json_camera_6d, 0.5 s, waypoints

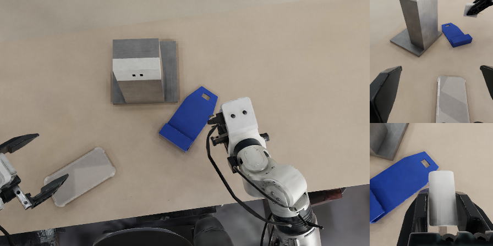R 81 -6 905, -21 -48 85, 95 -30 7, 23. L -228 58 801, 72 -48 50, 62 77 -14, 81. Camera 935, 0 -24 -97
{"right": {"position": [0.081, -0.006, 0.905], "rotation": [-0.227, -0.823, -0.522, 0.950, -0.304, 0.067], "gripper": 0.023}, "left": {"position": [-0.228, 0.058, 0.801], "rotation": [0.320, -0.408, -0.855, 0.617, 0.775, -0.139], "gripper": 0.081}}

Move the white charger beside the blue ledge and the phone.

{"right": {"position": [-0.009, 0.051, 0.897], "rotation": [-0.569, -0.585, -0.578, 0.597, -0.777, 0.199], "gripper": 0.000}, "left": {"position": [-0.228, 0.058, 0.801], "rotation": [0.320, -0.408, -0.855, 0.617, 0.775, -0.139], "gripper": 0.081}}
